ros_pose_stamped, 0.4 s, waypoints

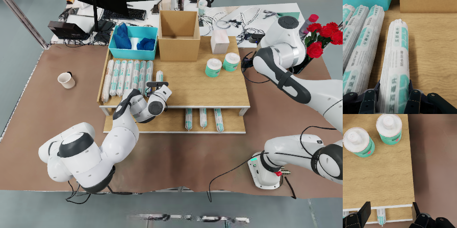R 393 -372 428, 20 -2 -98, -7 -100 1, 69. L 401 128 197, 72 3 -69, 3 -100 -1, 41. Camera -279 26 1223, 45 2 -89, 2 -100 -1
right_pose: {position: {x: 0.3934, y: -0.3721, z: 0.4279}, orientation: {x: 0.994, y: -0.032, z: 0.101, w: 0.006}}
right_gripper: {position: 0.0695}
left_pose: {position: {x: 0.4010, y: 0.1275, z: 0.1970}, orientation: {x: -0.920, y: -0.012, z: -0.391, w: 0.011}}
left_gripper: {position: 0.0410}

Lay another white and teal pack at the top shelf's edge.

right_pose: {position: {x: 0.3726, y: -0.3525, z: 0.4197}, orientation: {x: 0.993, y: -0.028, z: 0.111, w: 0.007}}
right_gripper: {position: 0.0701}
left_pose: {position: {x: 0.4064, y: 0.1285, z: 0.1881}, orientation: {x: -0.924, y: -0.009, z: -0.383, w: 0.006}}
left_gripper: {position: 0.0004}
